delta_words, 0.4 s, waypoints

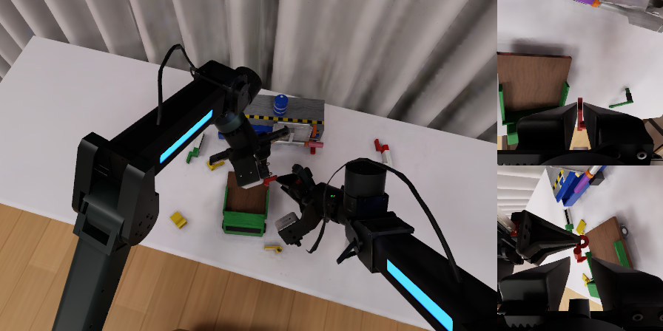R 74 629 228, -64 56 52, 45 83 -34, 23. L 35 653 266, 44 83 -33, 90 -40 18, 5. Camera 763, 0 92 39, 100 0 0

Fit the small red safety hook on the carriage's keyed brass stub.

R left 11 down 6 away 11 tipaway 1 open 1 L right 0 tipaway 0 close 5
